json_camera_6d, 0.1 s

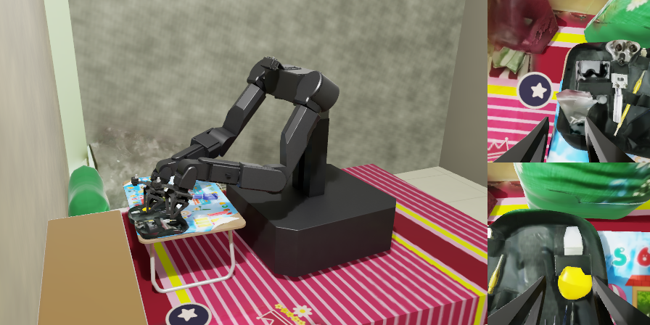R -381 178 1755, -42 90 14, -37 -31 88, 50. L -259 180 1577, -37 92 12, -49 -30 82, 38. Base. Camera 796, 0 -94 -34
{"right": {"position": [-0.381, 0.178, 1.755], "rotation": [-0.826, -0.319, -0.464, -0.372, -0.309, 0.875], "gripper": 0.050}, "left": {"position": [-0.259, 0.180, 1.577], "rotation": [-0.791, -0.248, -0.559, -0.487, -0.299, 0.821], "gripper": 0.038}, "base": [0.000, 0.000, 0.000]}

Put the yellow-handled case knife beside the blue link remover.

{"right": {"position": [-0.382, 0.180, 1.758], "rotation": [-0.826, -0.319, -0.465, -0.371, -0.313, 0.874], "gripper": 0.050}, "left": {"position": [-0.259, 0.180, 1.578], "rotation": [-0.791, -0.248, -0.559, -0.486, -0.299, 0.821], "gripper": 0.039}, "base": [0.000, 0.000, 0.000]}
